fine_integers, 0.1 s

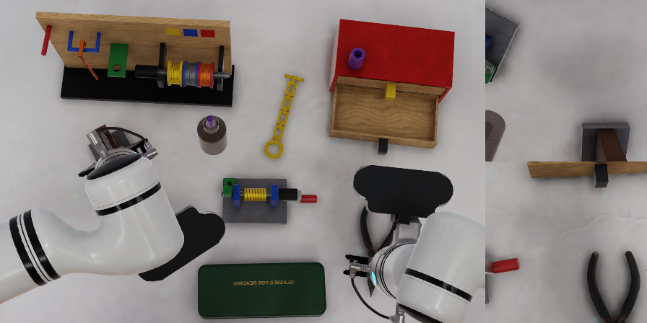R 272 -136 13, 14 -1 -99, -8 -100 0, 13. L 382 201 64, 37 24 -90, -54 84 0, 15. Camera 157 26 916, 26 2 -96, 7 -100 0
27160,-13569,1317,31267,-1226,2153,1350,38211,20069,6366,-7677,25925,1774,1486

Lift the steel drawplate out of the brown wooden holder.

27146,-13580,1320,31274,-1229,2149,0,38198,20074,6336,-7668,25925,1766,0
